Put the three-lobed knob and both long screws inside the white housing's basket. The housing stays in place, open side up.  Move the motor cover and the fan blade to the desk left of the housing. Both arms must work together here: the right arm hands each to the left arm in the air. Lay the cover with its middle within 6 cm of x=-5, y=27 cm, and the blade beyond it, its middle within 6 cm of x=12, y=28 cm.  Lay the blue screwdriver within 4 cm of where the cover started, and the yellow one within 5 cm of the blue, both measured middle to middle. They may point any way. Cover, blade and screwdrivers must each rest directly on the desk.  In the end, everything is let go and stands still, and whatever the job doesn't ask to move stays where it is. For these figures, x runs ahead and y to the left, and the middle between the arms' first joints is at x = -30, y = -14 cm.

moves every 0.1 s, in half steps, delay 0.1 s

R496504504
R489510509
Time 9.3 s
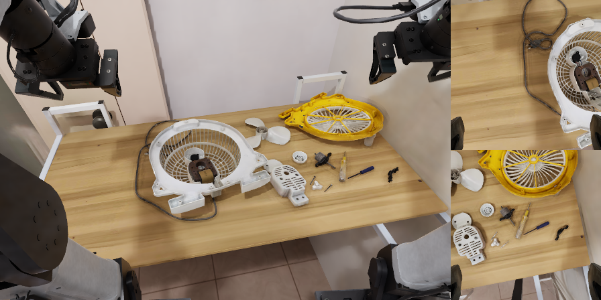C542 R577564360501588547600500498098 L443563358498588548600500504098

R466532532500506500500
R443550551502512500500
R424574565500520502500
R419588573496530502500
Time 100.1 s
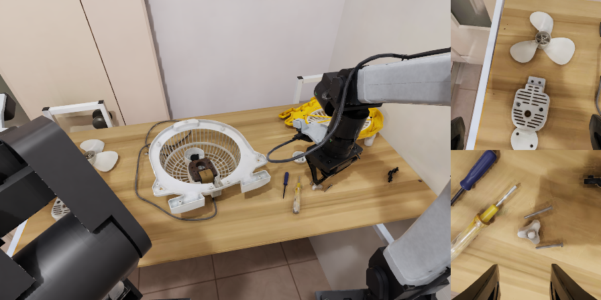C542 R555624356496600506586501551040 L407589345481575563596500529097

hold
R498494508498498498500
R497490516494498496500
R492506534494496494500
R487520553500496494500
R492540530498498496500
R498552504496498496500
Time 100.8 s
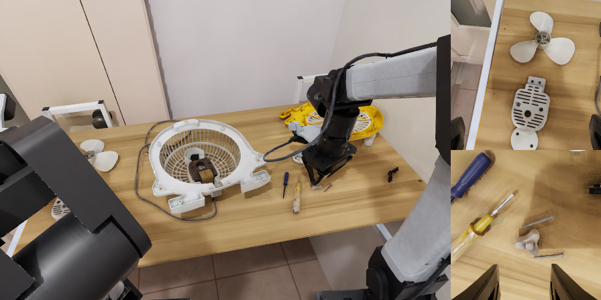C542 R554628359499600500585501553040 L407589345481575563596500529097

R500544494
R501540486494500498500
R498526496
R498516498
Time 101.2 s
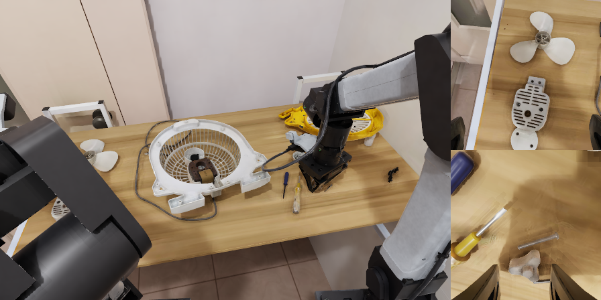C542 R555635359500600500585500553040 L407589345481575563596500529097

R496510498498500500495
R496506498498500500495
R496504500498500500492
R496504500498500500492
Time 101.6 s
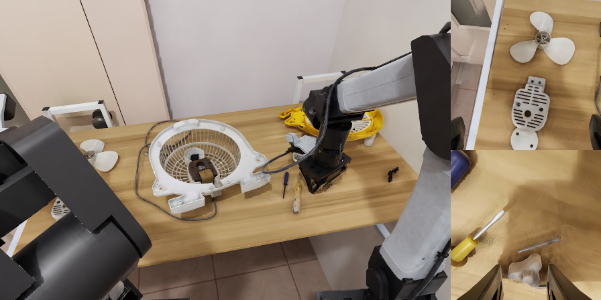C542 R555636359500600499585500553035 L407589345481575563596500529097

R496504500498500500492
R496504500498500500492
R496504500498500500492
R498502500500500500492
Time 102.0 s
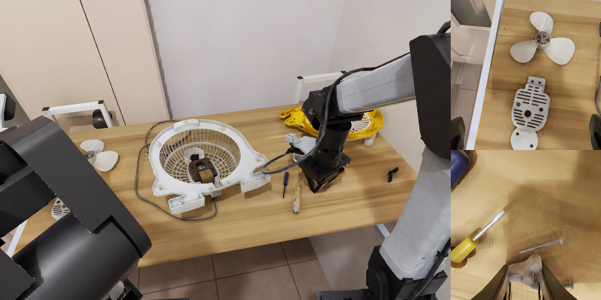C542 R555637359501600499585500553022 L407589345481575563596500529097

R498502500500500500492
R496502500500500500495
R496502500500500502495
R496502500500500502506
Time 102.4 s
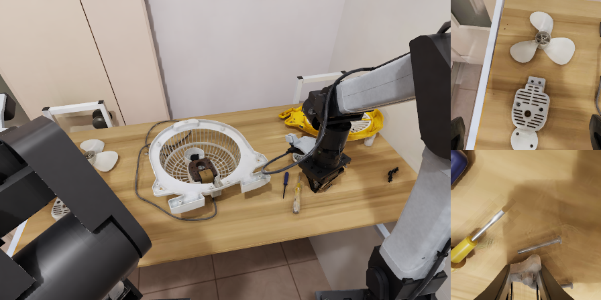C542 R555637359501600499585500553021 L407589345481575563596500529097

hold
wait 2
R498472508504500500500
R495442516510500503500
R493402518512500503500
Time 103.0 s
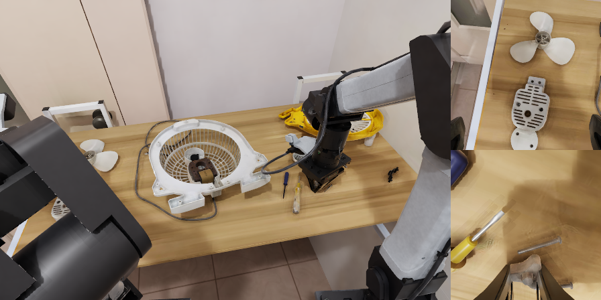C542 R555636358501600498585501553021 L407589345481575563596500529097

R488366529518502503500
R461344544524518505500
R437342548526534508500
R398376560523558509500
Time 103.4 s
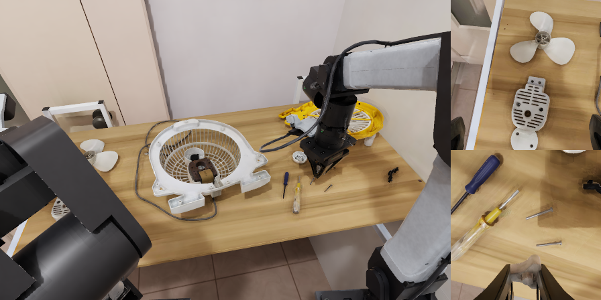C542 R552619359501600498586500550021 L407589345481575563596500529097

R374406566519578509500
R359436570517594511500
R359456570515604513500
R361454570519610513500
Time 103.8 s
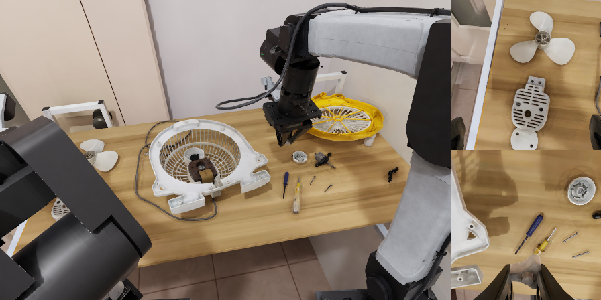C542 R530605369497600509598501522021 L407589345481575563596500529097

R365448572523612511500
R374450568523610511500
R382454567523606511500
R412462557521588509500
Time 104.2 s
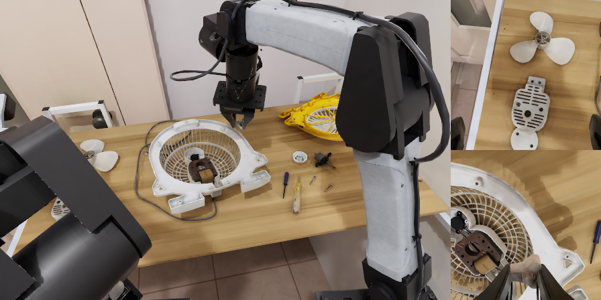C542 R503599379500598518595506469021 L407589345481575563596500529097

R435468548522572507500
R470476534516550505500
R488480525514532503500
R501484516510518501500
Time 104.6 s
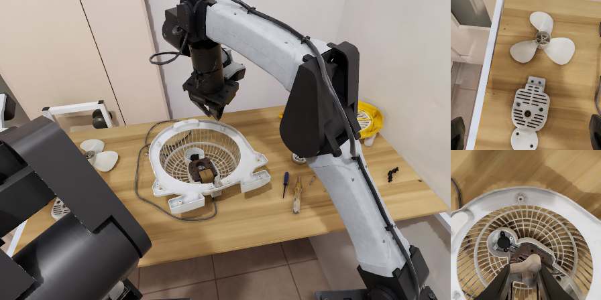C542 R494597384503597523583510446021 L407589345481575563596500529097

R503484512508510500500
R501496512506506498500
R499506512506504498500
R501506510504502496500
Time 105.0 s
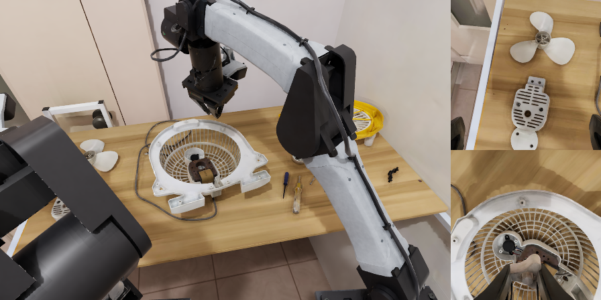C542 R493597385503597525580513442021 L407589345481575563596500529097

R504504506
R506500504
R506498504
R506496504
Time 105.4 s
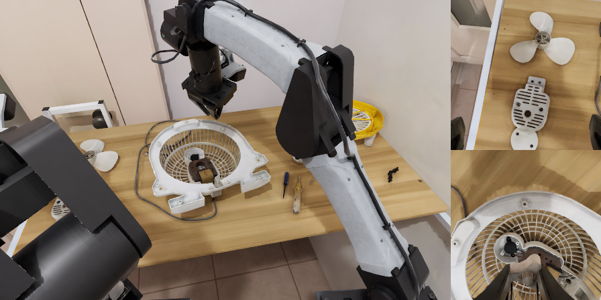C542 R493598386503597525580512441021 L407589345481575563596500529097

R506496504
R506496504
R506496504
R504494506
R506496504
R504494504
R506494504
R506494504
R508482498508496498500
R508468495512490503500
R511494489510488501500
R511504487512488503500
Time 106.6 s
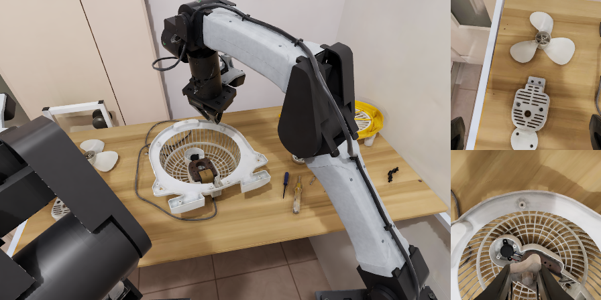C542 R493602385503597525581512443021 L407589345481575563596500529097

R511528489510492503500
R511548491506494498500
R508554495504500498500
R506550496506504500500
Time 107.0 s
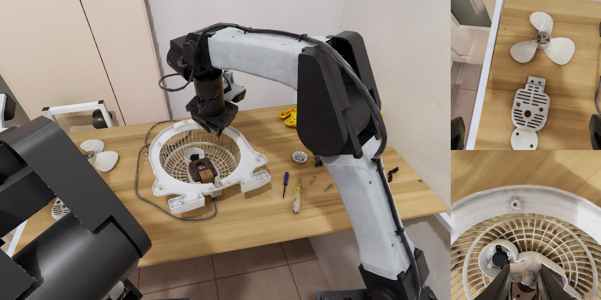C542 R493613384502596526582514445021 L407589345481575563596500529097

R506554498504504500500
R508566496500502496500
R508544498
R506530500
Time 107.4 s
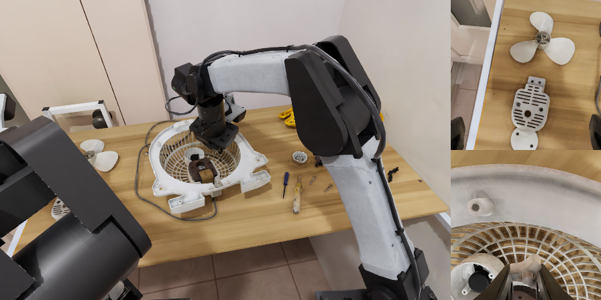C542 R494625384502597526582514444021 L407589345481575563596500529097

R506518500
R506512502
R506510502500500496514
R504506502500500496512
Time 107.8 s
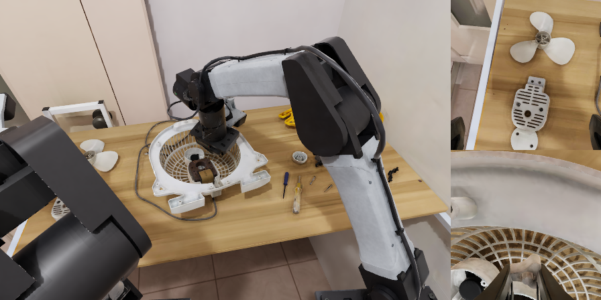C542 R494628383502597526582513444024 L407589345481575563596500529097

R504506502500500496506
R504506502
R504506502
R504506502
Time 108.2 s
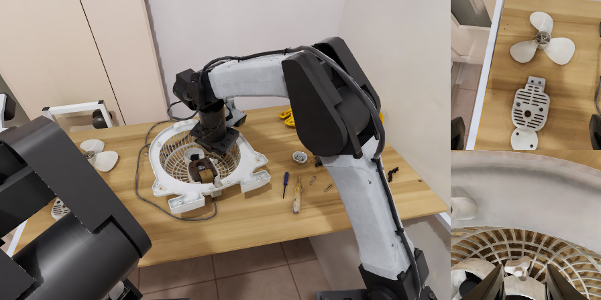C542 R494628383502597526582513444033 L407589345481575563596500529097

R504504502
R504502502
R504502502
R504502502
R504502502
R504502502
R504502502
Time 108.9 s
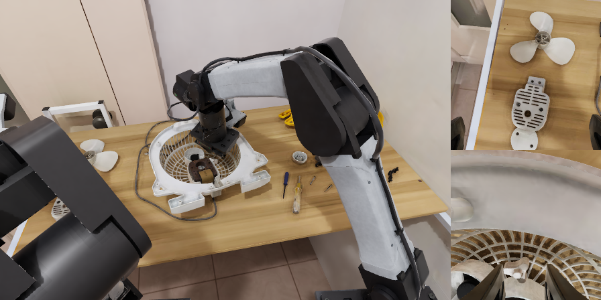C542 R494628383503597526582513444033 L407589345481575563596500529097

hold
hold
hold
hold
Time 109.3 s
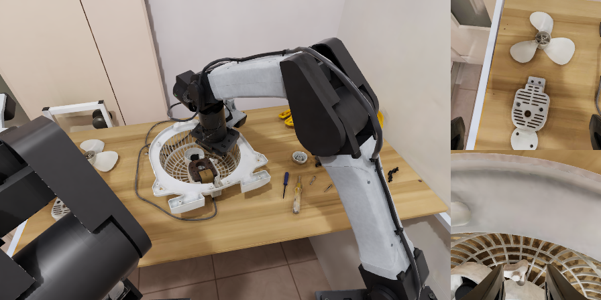C542 R495629384503596526582512444033 L407589345481575563596500529097

R498460504504500502500
R494420506508500506500
R491382509509500509500
R487350515513500513500
R497358520509500513500
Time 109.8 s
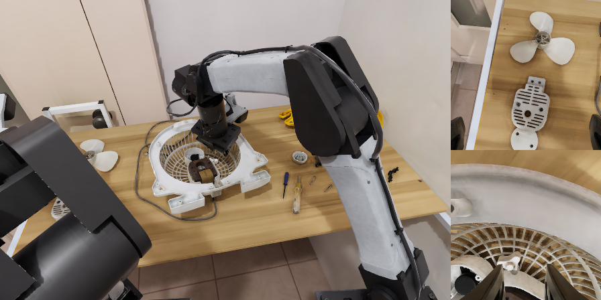C542 R496623382506597523582508444033 L407589345481575563596500529097

R507376522503500512500
R532394506501500512500
R555412491501500512500
R590442475499500512500
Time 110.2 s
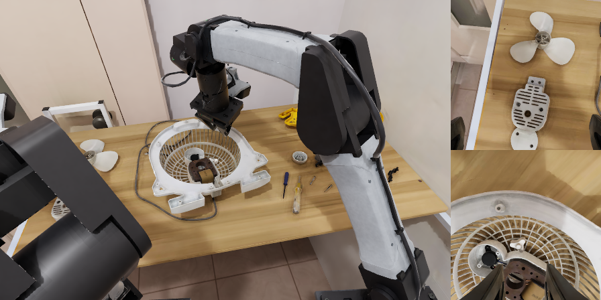C542 R500608383506597522582507443033 L407589345481575563596500529097

R612450467501498516500
R633464460499498514495
R643478451493498512495
R644504447491496509492
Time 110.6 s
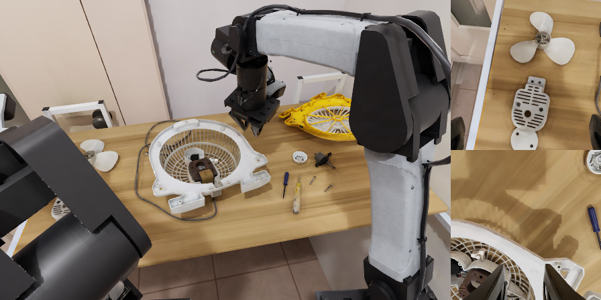C542 R522606376505598517580506440029 L407589345481575563596500529097

R641522449491494509494
R629548450492492507500
R619564455494490506500
R586556463496488506500
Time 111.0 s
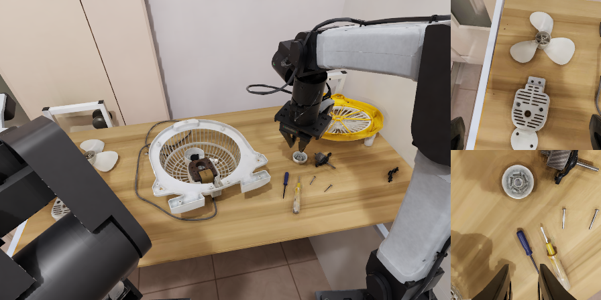C542 R544614370505599511578503437023 L407589345481575563596500529097

R560540474498488506500
R533508490504490504500
R520490499508492500500
R510492503506496500500
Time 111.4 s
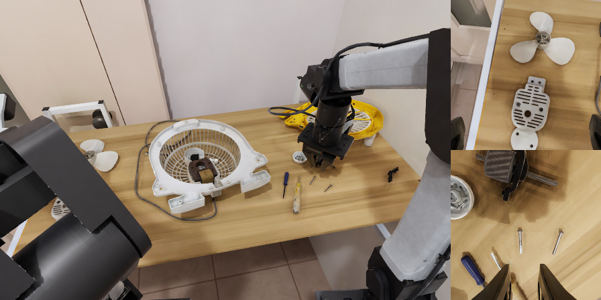C542 R555624365505600505580499440023 L407589345481575563596500529097

R506502500500498500500
R496502498
R484500497
R486498499
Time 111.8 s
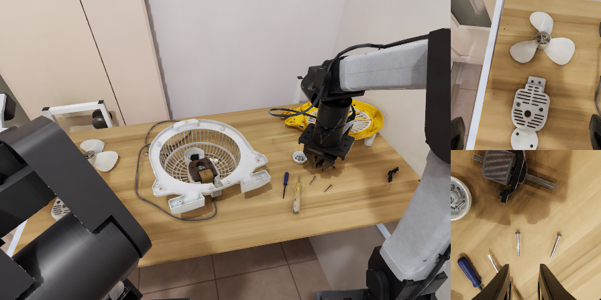C542 R556625365506600505581498441023 L407589345481575563596500529097

R490498499
R494498500
R496496500
R496496500
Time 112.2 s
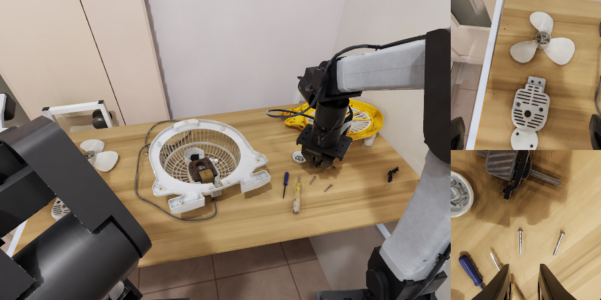C542 R555625365506600505581498441023 L407589345481575563596500529097

R496496500
R496496500
R496496500
R496496500
R498496500
R498496500
R498496500
